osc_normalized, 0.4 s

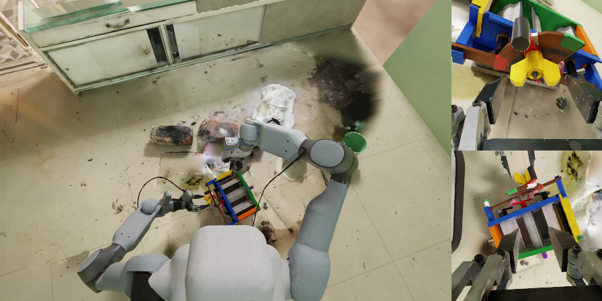R 438 -31 369, -25 23 -94, 96 17 -21, 35. L 344 102 157, 22 -87 -44, -81 -41 42, 68. Camera 46 15 1509, 41 -2 -91, 0 -100 2

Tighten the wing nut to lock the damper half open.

[0.000, 0.000, 0.000, 0.000, 0.000, 0.000, 0.27, -0.009, 0.057, 0.025, 0.000, 0.000, 0.000, -0.37]
